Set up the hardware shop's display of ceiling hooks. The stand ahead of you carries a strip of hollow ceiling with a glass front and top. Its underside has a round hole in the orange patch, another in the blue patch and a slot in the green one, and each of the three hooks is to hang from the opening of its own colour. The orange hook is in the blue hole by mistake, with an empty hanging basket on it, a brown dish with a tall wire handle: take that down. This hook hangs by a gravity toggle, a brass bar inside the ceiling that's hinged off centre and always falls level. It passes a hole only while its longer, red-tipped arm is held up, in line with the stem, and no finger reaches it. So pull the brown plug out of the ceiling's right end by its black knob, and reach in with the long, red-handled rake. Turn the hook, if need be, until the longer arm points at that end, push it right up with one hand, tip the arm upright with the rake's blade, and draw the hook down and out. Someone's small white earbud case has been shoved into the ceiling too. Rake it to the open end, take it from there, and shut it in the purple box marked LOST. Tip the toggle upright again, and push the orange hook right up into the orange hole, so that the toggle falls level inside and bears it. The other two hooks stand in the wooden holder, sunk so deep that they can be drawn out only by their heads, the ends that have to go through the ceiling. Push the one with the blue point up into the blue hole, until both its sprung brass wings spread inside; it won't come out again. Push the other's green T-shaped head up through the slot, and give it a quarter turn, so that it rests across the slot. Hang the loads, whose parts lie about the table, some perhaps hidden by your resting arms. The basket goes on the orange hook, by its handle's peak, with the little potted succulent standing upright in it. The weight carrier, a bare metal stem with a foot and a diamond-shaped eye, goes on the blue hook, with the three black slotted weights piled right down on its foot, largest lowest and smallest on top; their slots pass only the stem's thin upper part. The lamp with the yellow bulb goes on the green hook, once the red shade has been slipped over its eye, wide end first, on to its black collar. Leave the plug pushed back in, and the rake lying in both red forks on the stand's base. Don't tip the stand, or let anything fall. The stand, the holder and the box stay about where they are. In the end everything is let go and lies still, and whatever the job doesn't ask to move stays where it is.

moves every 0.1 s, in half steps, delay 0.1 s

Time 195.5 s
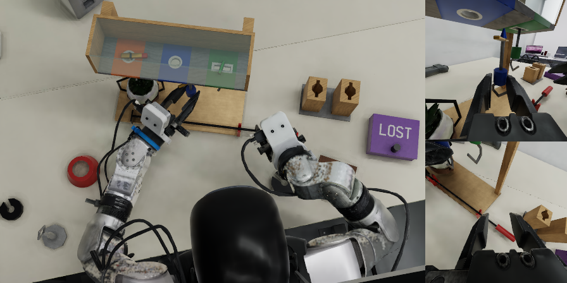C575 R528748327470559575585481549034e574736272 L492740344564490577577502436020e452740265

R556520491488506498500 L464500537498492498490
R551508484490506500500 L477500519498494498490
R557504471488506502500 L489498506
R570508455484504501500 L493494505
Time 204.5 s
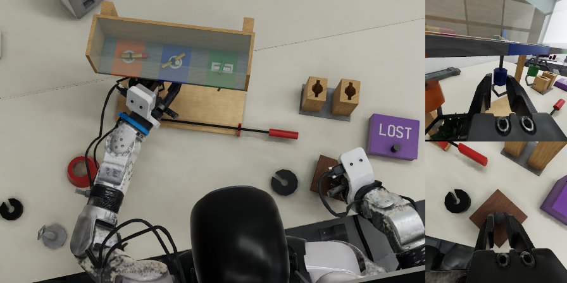C575 R563762303472582550589504545016e589716240 L485731349557490582582500443021e449736268

R488424510502498512490 L503506496500500502512
R478416523507498521490 L503504496
R473430532511498534490 L487506478
R470442538511498542490 L474510459
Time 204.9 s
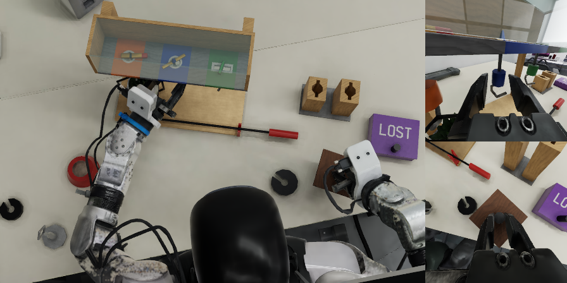C575 R562752305467580550589508546016e590712241 L486732349557490581582500442033e449736267

R469450544513496547490 L465506450
R468450546513496547490 L467498450
R467452541512496549490 L481494467
R467452541510496548490 L492494485
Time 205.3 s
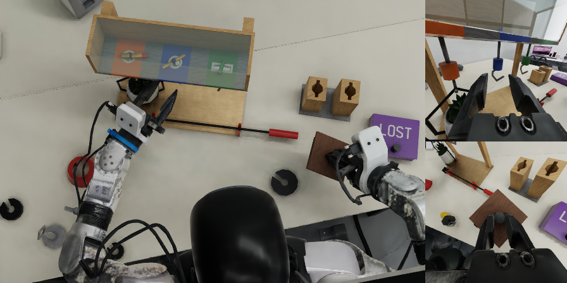C575 R557744311448566554583526549016e590714244 L480734341557492582582501443033e445736260

R469452542512496549490 L499494496
R469452542510496548490
R469450542512496549490
R469450542512496549490 L498502498
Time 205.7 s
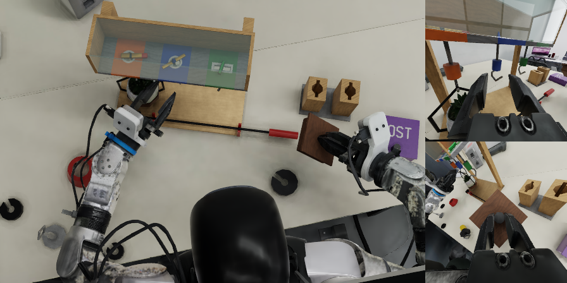C575 R552737318431547556573544553016e590718249 L480733340557490581582501443033e444736259

R469450540512494549490 L498502498
R469450540512494549490
R469448540512494549490
R471448540512496549490 L498504498
